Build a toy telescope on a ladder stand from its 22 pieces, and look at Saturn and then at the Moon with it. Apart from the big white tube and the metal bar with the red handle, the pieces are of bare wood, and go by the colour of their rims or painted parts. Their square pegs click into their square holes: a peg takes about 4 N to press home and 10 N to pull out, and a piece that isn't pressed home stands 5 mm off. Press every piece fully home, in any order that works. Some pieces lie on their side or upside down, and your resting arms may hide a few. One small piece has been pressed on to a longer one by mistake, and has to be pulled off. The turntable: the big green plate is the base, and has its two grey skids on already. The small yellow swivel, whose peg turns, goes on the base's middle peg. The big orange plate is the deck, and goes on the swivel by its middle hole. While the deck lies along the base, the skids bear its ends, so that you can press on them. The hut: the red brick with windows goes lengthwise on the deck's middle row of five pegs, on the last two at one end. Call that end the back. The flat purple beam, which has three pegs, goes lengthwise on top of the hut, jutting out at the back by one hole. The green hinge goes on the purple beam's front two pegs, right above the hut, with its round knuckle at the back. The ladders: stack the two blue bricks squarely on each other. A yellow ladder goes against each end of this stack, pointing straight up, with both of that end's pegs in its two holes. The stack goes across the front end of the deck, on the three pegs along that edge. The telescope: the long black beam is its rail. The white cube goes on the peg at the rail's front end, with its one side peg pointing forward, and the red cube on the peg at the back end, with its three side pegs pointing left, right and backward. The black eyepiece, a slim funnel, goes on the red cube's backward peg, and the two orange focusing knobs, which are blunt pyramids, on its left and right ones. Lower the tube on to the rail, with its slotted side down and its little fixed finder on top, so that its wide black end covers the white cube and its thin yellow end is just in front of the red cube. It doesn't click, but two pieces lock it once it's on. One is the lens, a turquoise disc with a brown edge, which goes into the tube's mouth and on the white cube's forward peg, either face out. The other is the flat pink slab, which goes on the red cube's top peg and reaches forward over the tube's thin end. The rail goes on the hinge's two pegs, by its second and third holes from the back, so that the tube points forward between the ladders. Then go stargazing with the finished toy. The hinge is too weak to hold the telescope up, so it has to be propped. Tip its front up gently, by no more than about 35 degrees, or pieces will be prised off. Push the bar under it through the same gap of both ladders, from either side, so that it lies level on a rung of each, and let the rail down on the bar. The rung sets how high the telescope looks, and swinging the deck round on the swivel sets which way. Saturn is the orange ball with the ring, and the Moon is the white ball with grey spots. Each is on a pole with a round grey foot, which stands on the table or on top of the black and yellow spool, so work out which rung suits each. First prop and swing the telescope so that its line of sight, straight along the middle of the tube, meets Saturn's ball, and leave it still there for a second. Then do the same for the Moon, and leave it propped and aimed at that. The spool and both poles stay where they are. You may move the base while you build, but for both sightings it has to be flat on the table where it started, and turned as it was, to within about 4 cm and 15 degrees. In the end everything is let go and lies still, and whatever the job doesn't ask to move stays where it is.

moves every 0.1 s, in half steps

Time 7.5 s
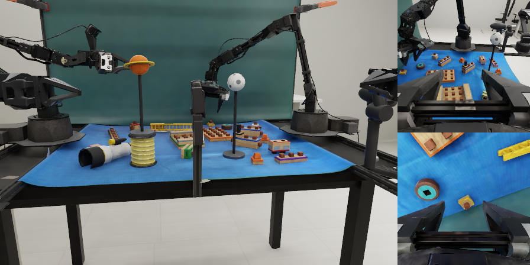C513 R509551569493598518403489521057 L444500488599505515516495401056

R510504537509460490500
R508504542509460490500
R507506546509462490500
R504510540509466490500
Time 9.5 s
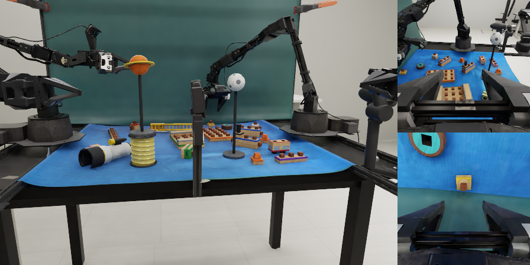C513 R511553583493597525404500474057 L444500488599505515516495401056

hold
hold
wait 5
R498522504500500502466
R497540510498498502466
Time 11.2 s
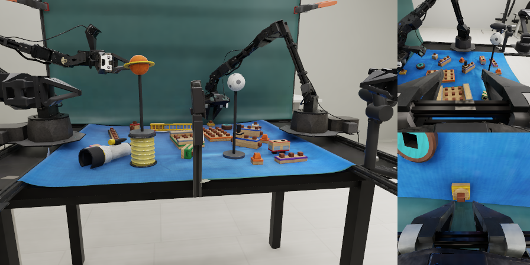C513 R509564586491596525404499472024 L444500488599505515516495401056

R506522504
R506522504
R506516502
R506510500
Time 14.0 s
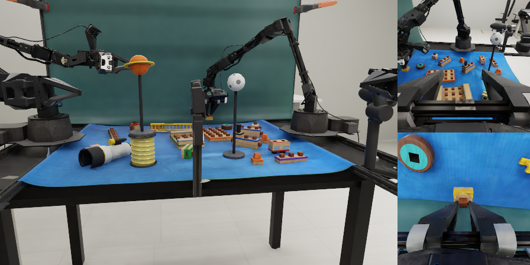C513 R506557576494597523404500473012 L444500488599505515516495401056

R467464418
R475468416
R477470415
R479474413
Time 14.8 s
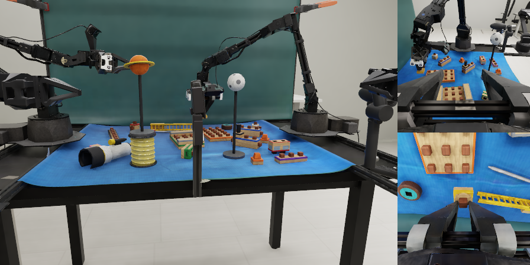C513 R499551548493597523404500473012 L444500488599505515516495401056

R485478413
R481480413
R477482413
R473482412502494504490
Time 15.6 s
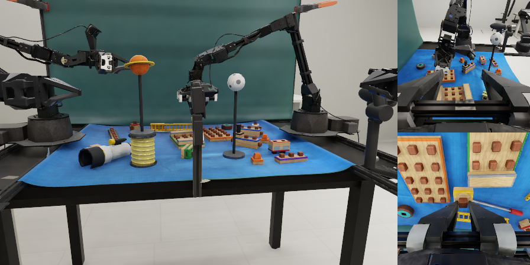C513 R491549521493597524404500472012 L444500488599505515516495401056

R460516428
R464514436
R467512446
R478504467
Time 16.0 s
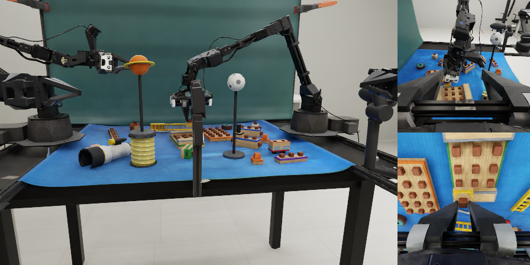C513 R486553512493597525404500471012 L444500488599505515516495401056

R483506473
R487512475
R485512473
R485510473
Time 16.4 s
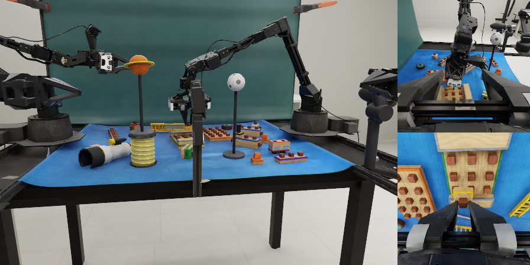C513 R485556509494597525404501472012 L444500488599505515516495401056

R487506475
R487506477
R487506479
R487506477
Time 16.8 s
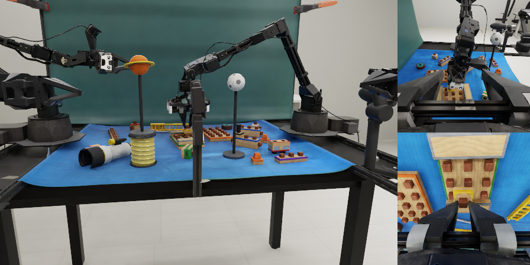C513 R484558507494597525404501472012 L444500488599505515516495401056

R489502481
R491498483
R493496486
R493494488
R493494490
R493494490
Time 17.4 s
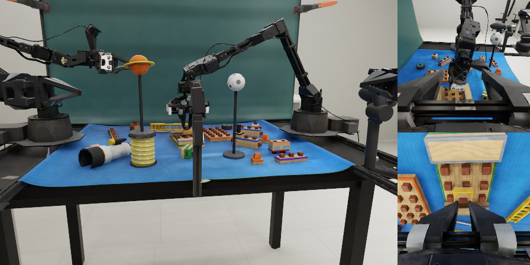C513 R483559506493597525404501471012 L444500488599505515516495401056

R495494490
R496498494
R498496498
hold
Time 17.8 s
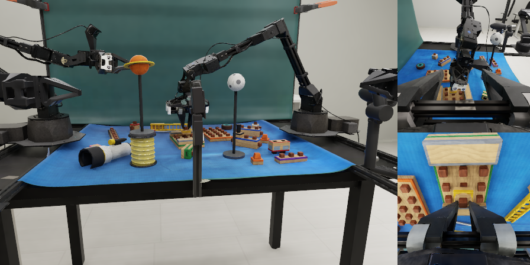C513 R483558505492597524404500471012 L444500488599505515516495401056

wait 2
R500504498500496500490
R502508498502494502490
R504510496
R506512496
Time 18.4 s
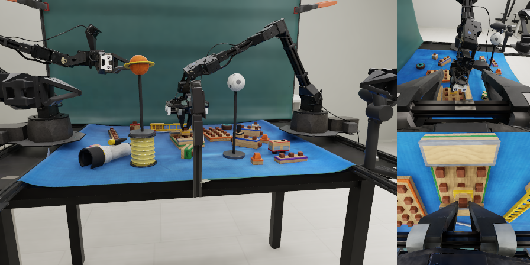C513 R482559505490596525405498469012 L444500488599505515516495401056

R508512498
R508514500
R510516501
R510516501
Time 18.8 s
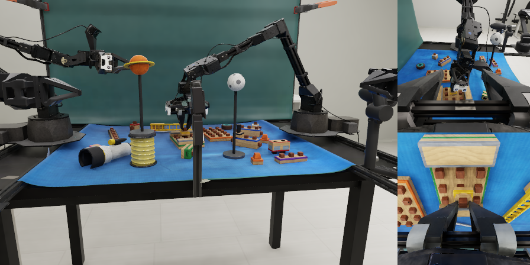C513 R481559505489596525405497468012 L444500488599505515516495401056

R510516501
R510516501
R510516501
R510514501
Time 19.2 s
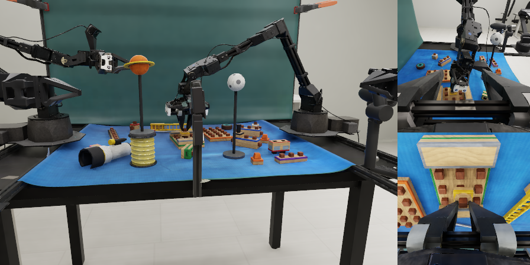C513 R481560505489596525405497468012 L444500488599505515516495401056

R510512501
R510512501
R508510500
R504504500
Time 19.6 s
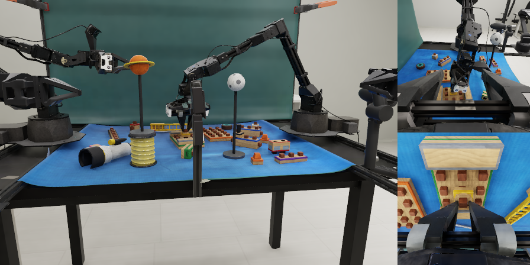C513 R482561505490596525405498468012 L444500488599505515516495401056

R504504500
R504504500
R504506500
hold
R502504500
hold
R502504500
hold
R502504500
hold
R504496500
R504490500
R504492500
R500490500
R496490500
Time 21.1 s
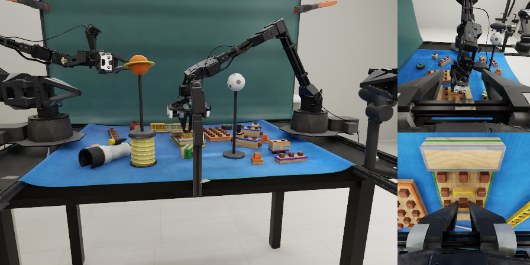C513 R483561505491596525405500468012 L444500488599505515516495401056

R494492500
R494496500
R494498500
R494498500
R494498500
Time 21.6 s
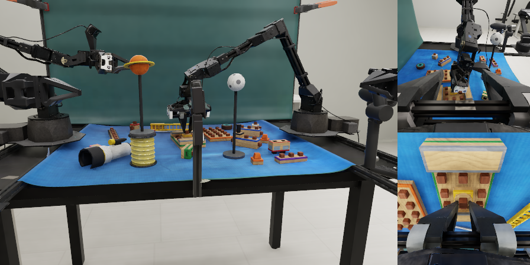C513 R484562505491596525405500468012 L444500488599505515516495401056

R494496500
R494496500
R496496502
R496496500
R494496500
R496496500
R496496500
R496496500
R496496500
R496496500
R496496500
R496496500
R496496500
R496496500
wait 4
R500504500
R500508500
R500512500
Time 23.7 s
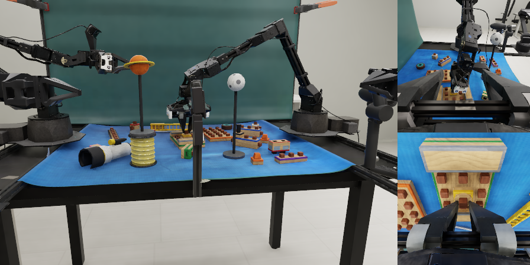C513 R483562505490596525405499468012 L444500488599505515516495401056

R502514500
R504518500
R504520500
R506518502
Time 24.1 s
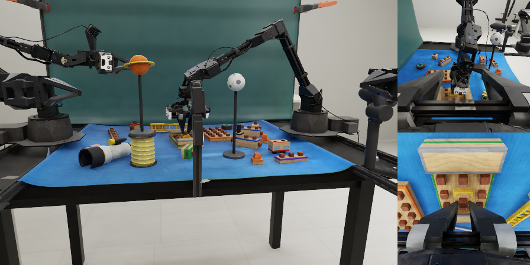C513 R482563505489596525405498468012 L444500488599505515516495401056

R508516500
R508514500
R508512500
R510510501
R508510500
R508504500
R508496500
R510498503
R508498502
R508498500
R508498500
R508498500
R508498500
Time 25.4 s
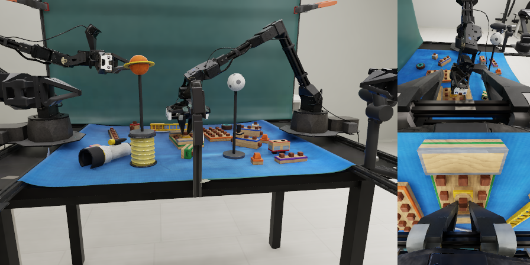C513 R482563505489596525405498468012 L444500488599505515516495401056

R508498500
R506498502
hold
hold
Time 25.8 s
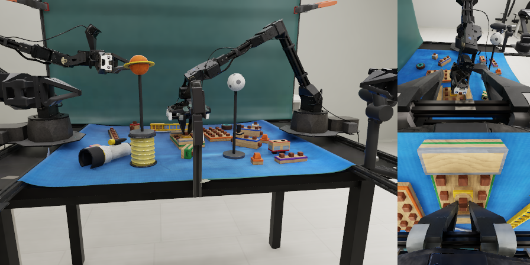C513 R483563505490596525405499468012 L444500488599505515516495401056

hold
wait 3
R498498502500500500514
R500500502500500500513
R498498500500500500510
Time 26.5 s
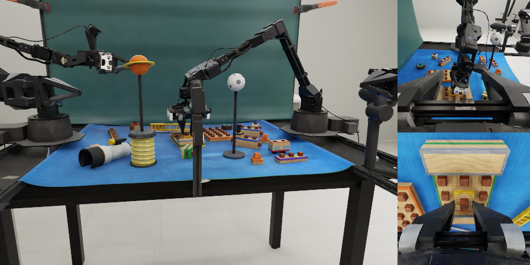C513 R484564505491596525405500468023 L444500488599505515516495401056

R494498500
R494498500
R494498500
R498480494
R499460488
R508442496
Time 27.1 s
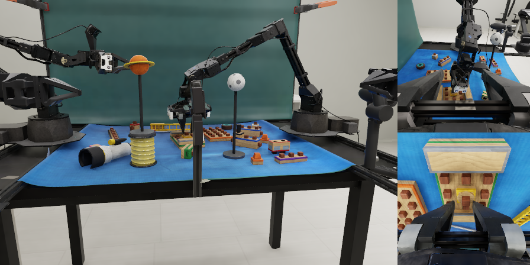C513 R484561505493596525405501469024 L444500488599505515516495401056

R514428503
R529442526500498506532
R545468549500500502532
R541484552500502502519
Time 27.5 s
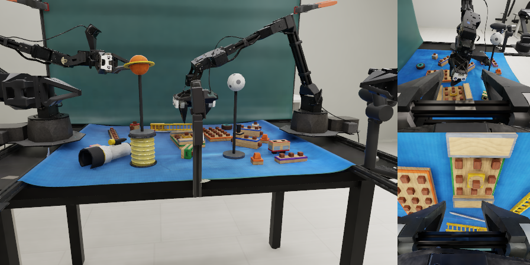C513 R489552508491596525405499467054 L444500488599505515516495401056

R545492559
R553496557
R551498551
R555498547500502500500
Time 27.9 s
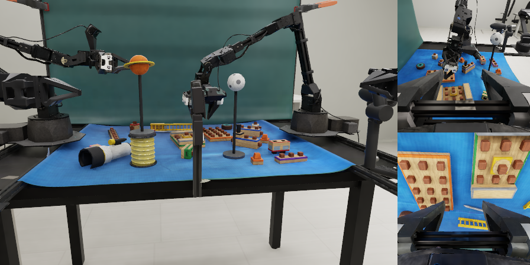C513 R498551518490596525405499468056 L444500488599505515516495401056

R558500541
R552500537500504500500
R544502531
R527504520
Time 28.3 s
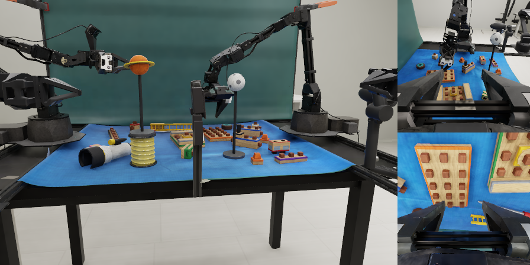C513 R506551523490596525405498470056 L444500488599505515516495401056

R523508513
R523512513500502498500
R523514513
R521514513500504498500
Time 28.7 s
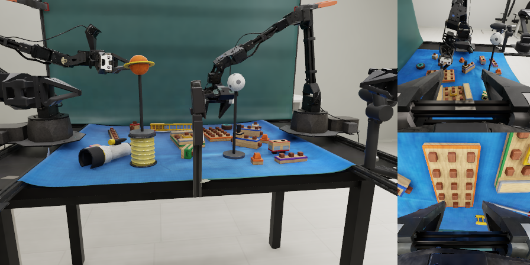C513 R509552525491596525404498471056 L444500488599505515516495401056

R519514511
R519514511
R519514511500504498500
R518512509
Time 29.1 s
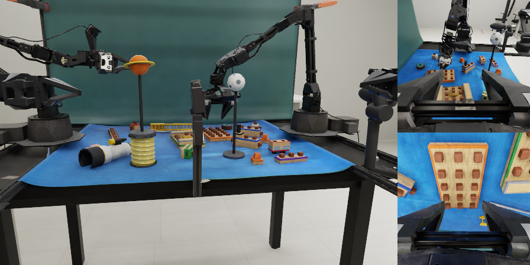C513 R511553526491597524404498471056 L444500488599505515516495401056

R514510507
R508508504
R506506502
R506506504
R506506504
R506508504
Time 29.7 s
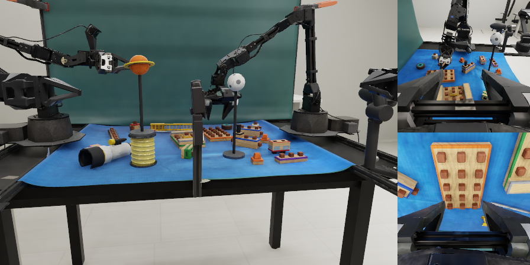C513 R512553527491597525404498472056 L444500488599505515516495401056

R504506504
R504506502
hold
hold
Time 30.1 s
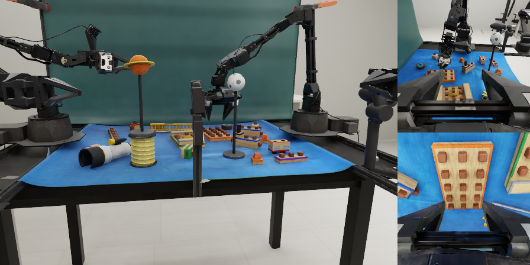C513 R513554527491597525404499473056 L444500488599505515516495401056

hold
hold
R500516504500500500467
R498530506500500500467
R498526508500500498480
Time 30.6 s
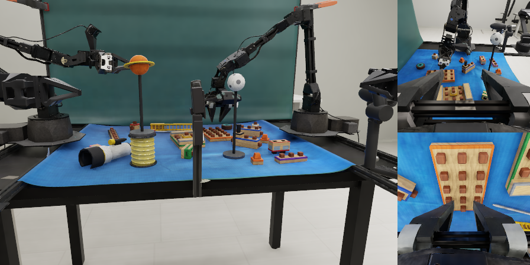C513 R512556528491597525404498472025 L444500488599505515516495401056

R500524506
R500524508
R500522506
R500522506
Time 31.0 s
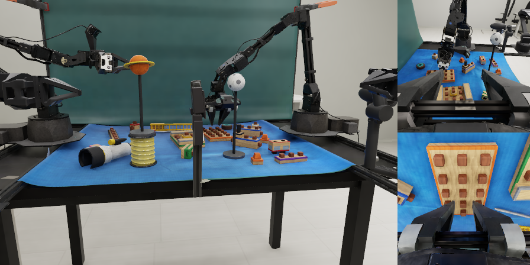C513 R512560529492597525404499472024 L444500488599505515516495401056

R500514504
R502514504
R500514504
R500518506
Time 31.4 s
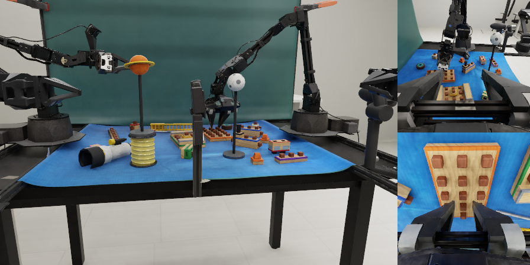C513 R512562529492597525404499472024 L444500488599505515516495401056

R500516504
R500510502
R502506500
hold
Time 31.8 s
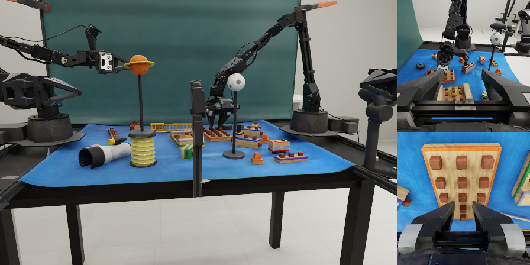C513 R512564530492597525404499472024 L444500488599505515516495401056

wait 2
R500504502
R500506502
R500510504
R500514504
R500514504
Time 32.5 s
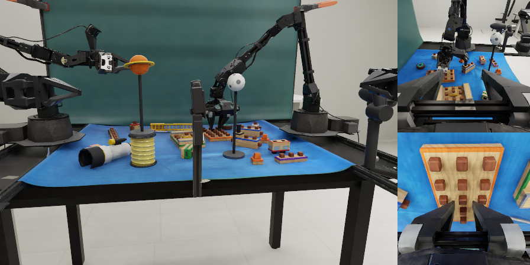C513 R512566530492597525404499472024 L444500488599505515516495401056

R502516504
R500512502
R500504502
hold
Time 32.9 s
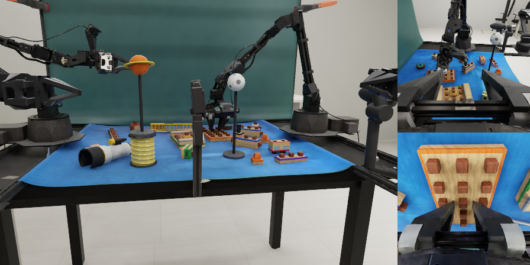C513 R512567531492597525404499472024 L444500488599505515516495401056

hold
hold
R500500500500500500482
R500500498500502500482
R500500500500502500493
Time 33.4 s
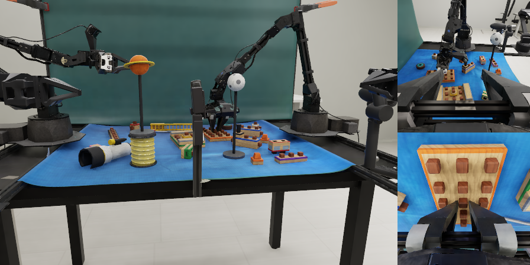C513 R512567531492597525404499473013 L444500488599505515516495401056

R500500500500500500494
R500500498500500500494
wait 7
R500480500
R498460500
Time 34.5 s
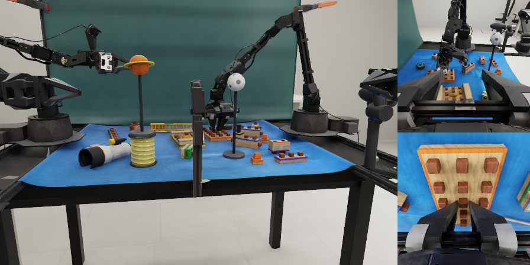C513 R513567531494597525403500474013 L444500488599505515516495401056

R478432491
R455410481
R432410464502496506490
R417416447502494506490
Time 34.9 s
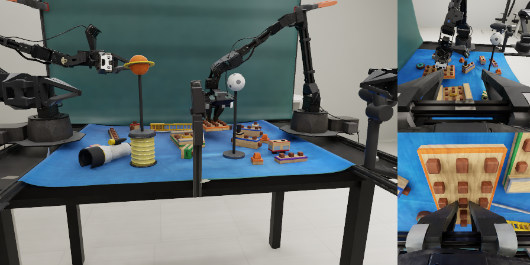C513 R506555528494596526403501475013 L444500488599505515516495401056

R415434437500494506490
R425456436498494504490
R431464438
R435480438
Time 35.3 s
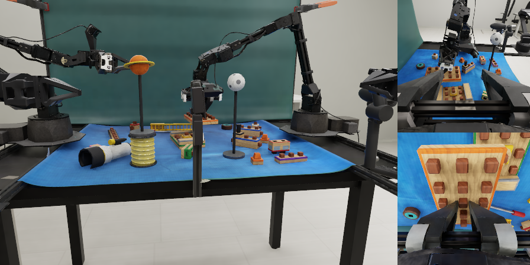C513 R495548518493597525404500472013 L444500488599505515516495401056

R441490437500496504490
R449498441
R457494450498496504490
R470492468
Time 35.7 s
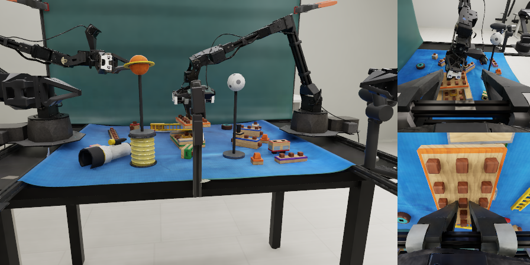C513 R488550510493597525404501471013 L444500488599505515516495401056

R477496477
R479502481
R481504479
R481502479500496504490
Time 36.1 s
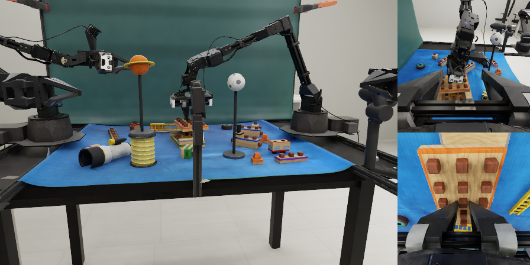C513 R486553508494597525404501472013 L444500488599505515516495401056

R481500479500496504490
R481498479500496506490
R481496481498498506490
R481496481498498506490
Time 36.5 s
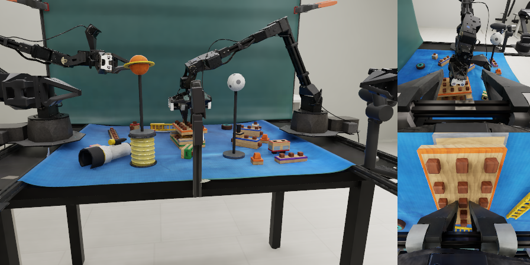C513 R485555506494597525404502471013 L444500488599505515516495401056

R483492485500498506490
R487488487500498506490
R489486487500496506490
R488486491498496506490
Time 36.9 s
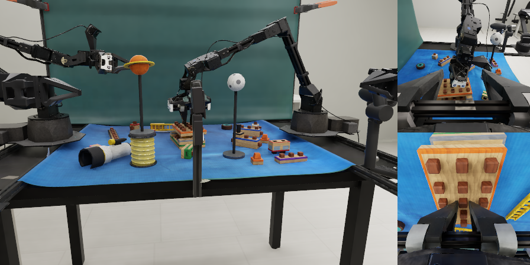C513 R485556506494597525404501471013 L444500488599505515516495401056

R488486491
R490484491
R490484491
R492488494
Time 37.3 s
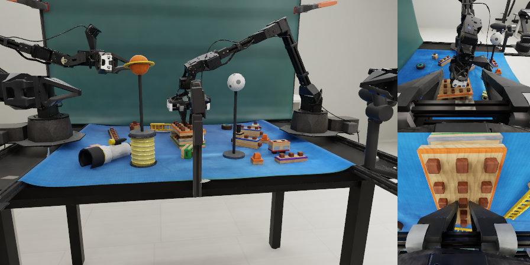C513 R484555505492597525404500470013 L444500488599505515516495401056

R494488498
R498492498
R498492498
R498492498
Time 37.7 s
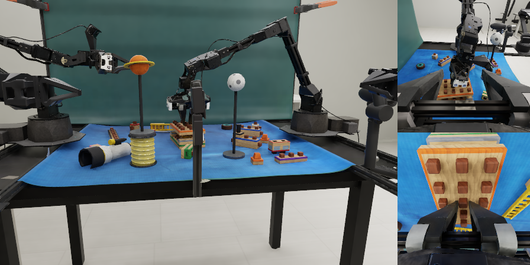C513 R483555505492597524405499470013 L444500488599505515516495401056

R500496502
hold
hold
hold
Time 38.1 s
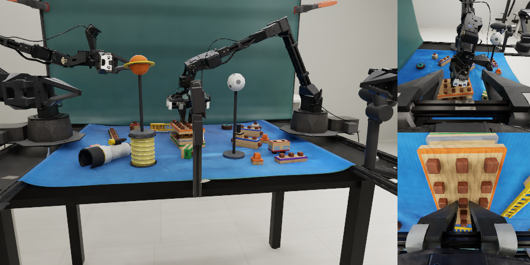C513 R483554505491597524405499470013 L444500488599505515516495401056

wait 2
R502506498
R502512496502500500490
R504512496
R506514496
R506516498
